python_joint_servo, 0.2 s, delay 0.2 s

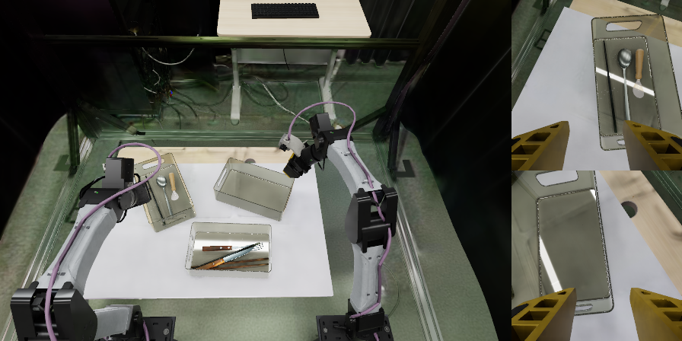R joints 10 126 115 -58 -29 -46, 483 -143 150, 22 53 -82, 88 -46 -6, 46. L joints -1 77 63 -42 -12 -20, 344 339 190, 55 20 -81, 37 -93 2, 47. Camera -103 -1 959, 57 -3 -82, -1 -100 3
right.servo_j([0.170, 2.194, 2.003, -1.012, -0.505, -0.799])
right.gripper.move(0.046)
left.servo_j([-0.022, 1.349, 1.099, -0.734, -0.215, -0.340])
left.gripper.move(0.047)

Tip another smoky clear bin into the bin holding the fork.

right.servo_j([0.118, 2.006, 1.917, -1.102, -0.436, -0.696])
left.servo_j([-0.043, 1.457, 0.986, -0.463, -0.280, -0.411])
left.gripper.move(0.046)
